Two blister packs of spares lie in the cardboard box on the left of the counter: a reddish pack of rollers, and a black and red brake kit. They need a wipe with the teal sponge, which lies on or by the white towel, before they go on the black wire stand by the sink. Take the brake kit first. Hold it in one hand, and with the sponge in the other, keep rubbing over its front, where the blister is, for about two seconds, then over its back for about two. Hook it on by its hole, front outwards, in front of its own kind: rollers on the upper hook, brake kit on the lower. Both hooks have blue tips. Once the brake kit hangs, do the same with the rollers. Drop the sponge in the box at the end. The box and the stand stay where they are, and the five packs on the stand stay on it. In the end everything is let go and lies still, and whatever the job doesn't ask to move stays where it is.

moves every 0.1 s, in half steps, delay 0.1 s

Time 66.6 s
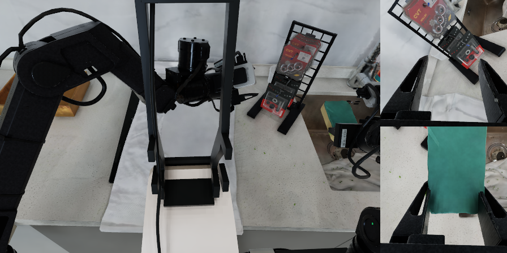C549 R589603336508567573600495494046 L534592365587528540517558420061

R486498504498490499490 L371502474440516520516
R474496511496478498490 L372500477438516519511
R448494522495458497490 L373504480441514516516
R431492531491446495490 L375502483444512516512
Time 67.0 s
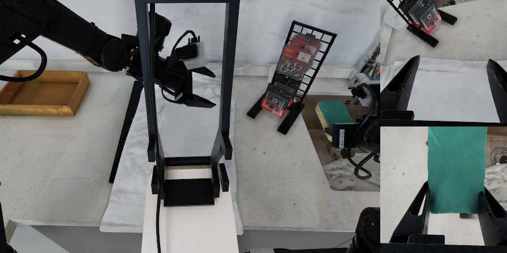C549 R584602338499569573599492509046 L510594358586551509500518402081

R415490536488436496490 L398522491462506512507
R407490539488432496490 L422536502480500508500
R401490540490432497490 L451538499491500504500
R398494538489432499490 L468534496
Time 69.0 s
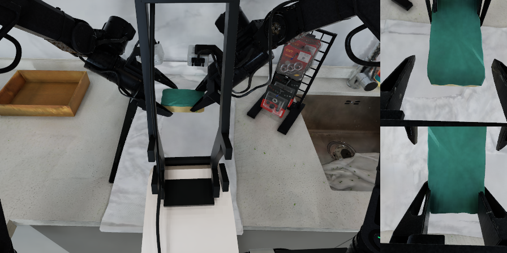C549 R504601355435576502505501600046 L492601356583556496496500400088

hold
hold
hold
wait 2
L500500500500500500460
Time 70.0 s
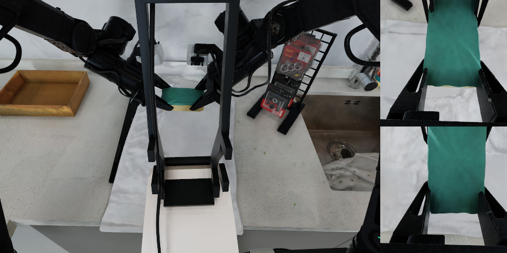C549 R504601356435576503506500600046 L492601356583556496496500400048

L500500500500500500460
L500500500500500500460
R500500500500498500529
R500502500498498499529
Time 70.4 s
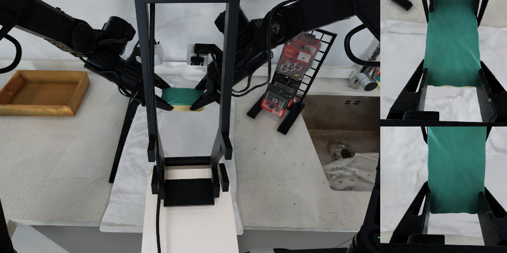C549 R504601356435576503506500600050 L492601356583556496496500400048

R500502500498500499523
R500502500500500500505
hold
hold
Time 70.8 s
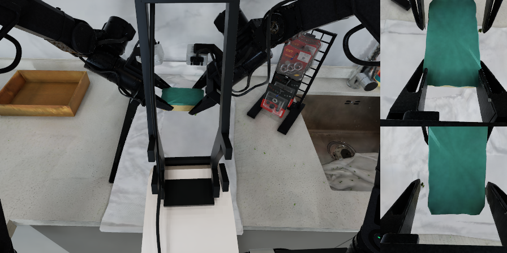C549 R504601356435576503505501600073 L492601356583556496496500400048

hold
R523500499 L478498502
R545500497 L456498502
R564494491502512508500 L414498508499492502490
R571486486506522519500 L385494516499484502490
R571480477510528528500 L369504537494464506490
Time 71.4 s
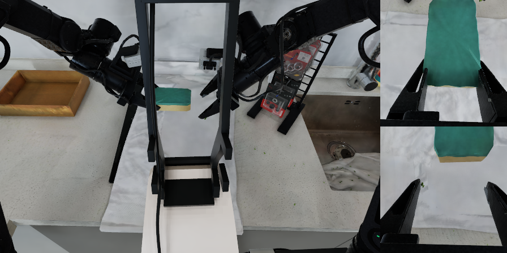C549 R513603353431572505510502599073 L478601358583556499499500400048

R567476472512532533500 L369514550491450509490
R551478477508526527500 L371518556493444510490
R539482482507518517500 L370516557494442511490
R519486494506508510500 L370516557494440511490
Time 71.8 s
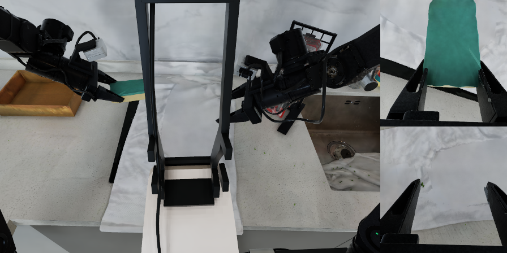C549 R522600349422560520526501597073 L456605367576561521531494405048

R508494498 L370518557493438512490
R503496504 L371518558493438512490
R501496503 L371516558493440512490
R502498501 L371520558492440511490
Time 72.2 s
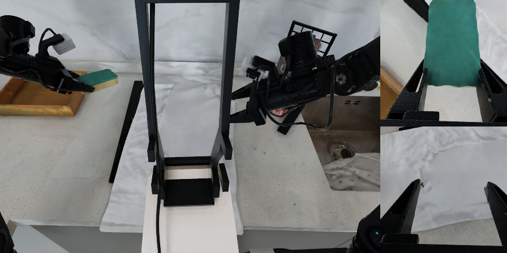C549 R523599348421557522528501596073 L427609380553570549573493432048

L371522558493440510490
L371520558494442511490
L371518558493444512490
L380528556494450511490
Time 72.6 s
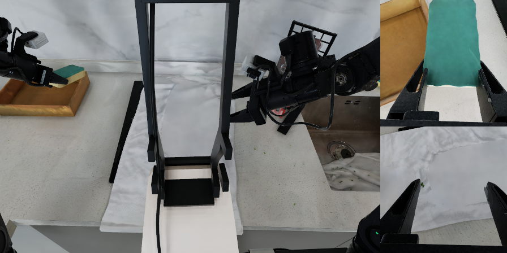C549 R523599349421557523528501596073 L401613391523576561595496469048

L390540553495456509490
L415564536494468506490
L438576528498480504490
L459584517499488502490
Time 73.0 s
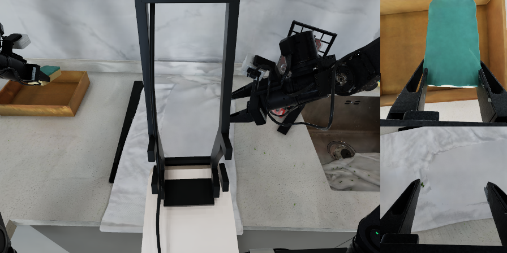C549 R523599349421557523528501596073 L384624399505578562600499492048

L470588509497492501490
L481568506
L486550501
L493522501
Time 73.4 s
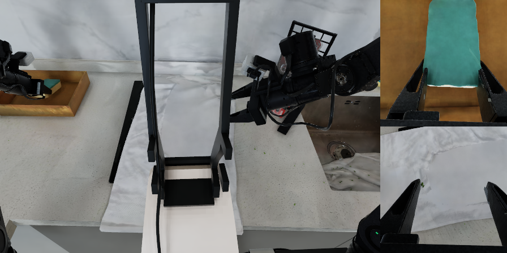C549 R523599349421557523528501596073 L379638400503579561600499495048

L497504501
hold
hold
L499498502500498500530
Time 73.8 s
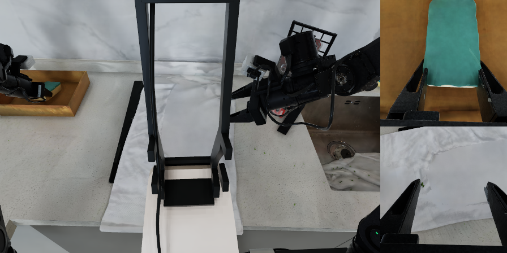C549 R523599349421557523528501596073 L379639401503579561600500495048

L500498500500498500530
L500498500502500501524
L500498500500500500506
hold
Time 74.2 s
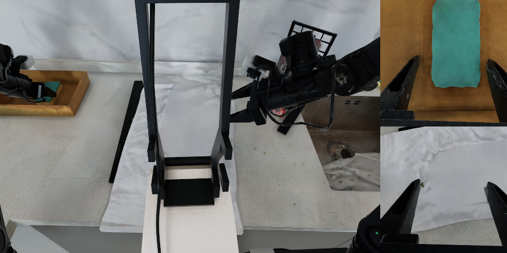C549 R523599349421557523528501596073 L379639400503579561600500496076

hold
hold
L499476497
L499456493
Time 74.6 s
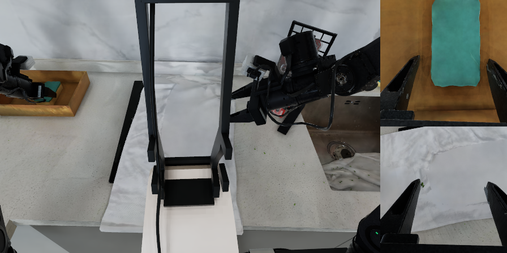C549 R523599349421557523528501596073 L379639400503580561600499496076

L498418478
L499392463
L497394451
L498414444
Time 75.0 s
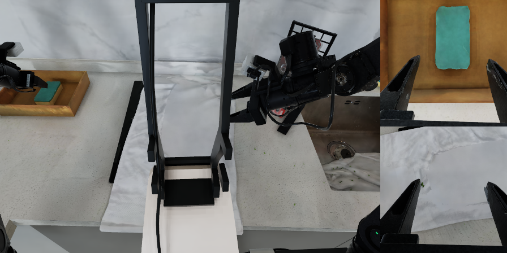C549 R523599349421557523528501596073 L379620394502578562600500496076

L499450452
L499470463
L501488480
L500498491
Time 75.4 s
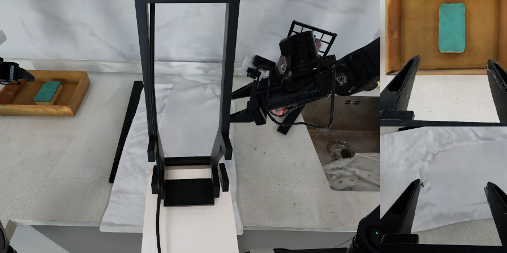C549 R523599349421557523528501596073 L378612387502579562600500497076

L502502496
L501504498
L501504498
L501504498
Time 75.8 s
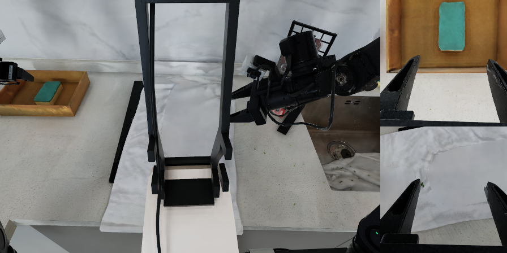C549 R523599349421557523528501596073 L378612387502579562600500497076

hold
hold
hold
hold
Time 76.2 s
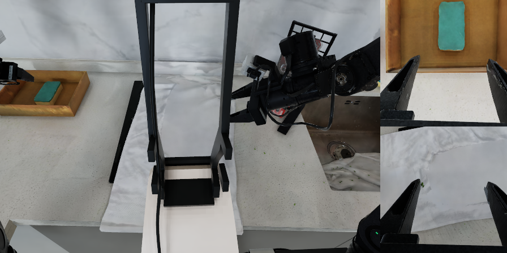C549 R523599349421557523528501596073 L378612387502579562600500497076

hold
hold
hold
hold
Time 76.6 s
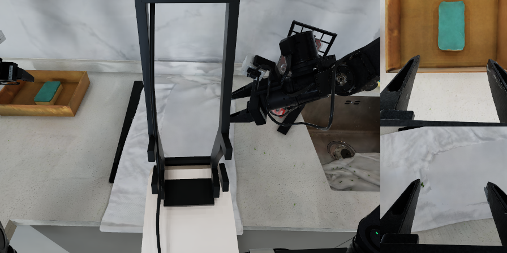C549 R523599349421557523528501596073 L378612387502579562600500497076

done
